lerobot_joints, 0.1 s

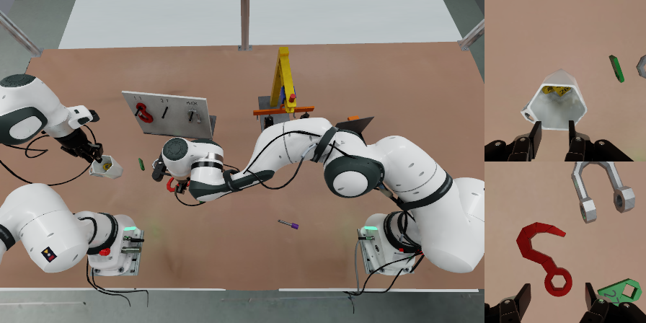R joints 54 68 38 -59 -41 125 14, 205 262 35, 4 15 -99, 97 -23 0, 67. L joints -47 -55 61 -162 48 103 -25, 258 590 153, -22 1 -98, -5 -100 0, 35. Camera -53 19 935, 36 1 -93, -1 -100 -1
{"right_j1.pos": 53.6, "right_j2.pos": 67.7, "right_j3.pos": 37.7, "right_j4.pos": -59.5, "right_j5.pos": -41.1, "right_j6.pos": 124.7, "right_j7.pos": 14.3, "right_grip.pos": 76, "left_j1.pos": -47.1, "left_j2.pos": -55.2, "left_j3.pos": 61.0, "left_j4.pos": -162.1, "left_j5.pos": 47.5, "left_j6.pos": 103.3, "left_j7.pos": -25.1, "left_grip.pos": 39}

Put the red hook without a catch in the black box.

{"right_j1.pos": 54.5, "right_j2.pos": 69.9, "right_j3.pos": 37.5, "right_j4.pos": -56.7, "right_j5.pos": -41.3, "right_j6.pos": 125.3, "right_j7.pos": 13.6, "right_grip.pos": 76, "left_j1.pos": -47.1, "left_j2.pos": -55.2, "left_j3.pos": 61.0, "left_j4.pos": -162.1, "left_j5.pos": 47.5, "left_j6.pos": 103.3, "left_j7.pos": -25.1, "left_grip.pos": 40}
